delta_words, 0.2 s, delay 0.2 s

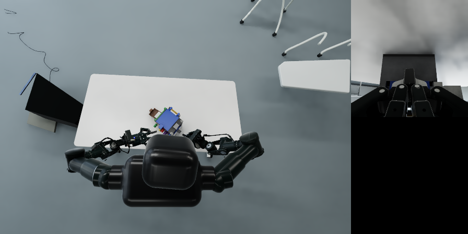R 74 1216 263, -55 71 45, -63 0 -78, 3. L -119 1146 258, 90 26 34, 38 -10 -92, 28. Camera 1283, 1 95 31, 100 -1 0

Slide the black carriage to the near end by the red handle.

R right 0 tipaway 0 open 1 L right 10 down 12 away 1 tipaway 4 cw 1 tipleft 1 open 1
